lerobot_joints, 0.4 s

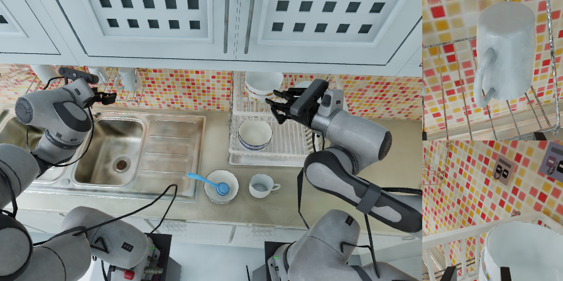R joints 51 -66 -50 -168 -22 178 -43, 445 -173 482, 70 64 -32, 72 -64 27, 35. L joints -19 -35 37 -154 -27 169 61, 516 447 392, 76 -16 -63, -25 -97 -6, 79. Camera -114 -17 1105, 52 5 -85, 7 -100 -2
{"right_j1.pos": 51.2, "right_j2.pos": -65.6, "right_j3.pos": -50.4, "right_j4.pos": -168.1, "right_j5.pos": -22.3, "right_j6.pos": 177.5, "right_j7.pos": -42.6, "right_grip.pos": 40, "left_j1.pos": -18.8, "left_j2.pos": -34.9, "left_j3.pos": 36.8, "left_j4.pos": -153.9, "left_j5.pos": -26.9, "left_j6.pos": 168.9, "left_j7.pos": 60.8, "left_grip.pos": 89}

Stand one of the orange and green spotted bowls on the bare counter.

{"right_j1.pos": 54.0, "right_j2.pos": -61.4, "right_j3.pos": -53.0, "right_j4.pos": -168.5, "right_j5.pos": -22.1, "right_j6.pos": 184.1, "right_j7.pos": -41.7, "right_grip.pos": 39, "left_j1.pos": -26.7, "left_j2.pos": -25.8, "left_j3.pos": 39.6, "left_j4.pos": -150.7, "left_j5.pos": -35.5, "left_j6.pos": 187.4, "left_j7.pos": 53.4, "left_grip.pos": 89}
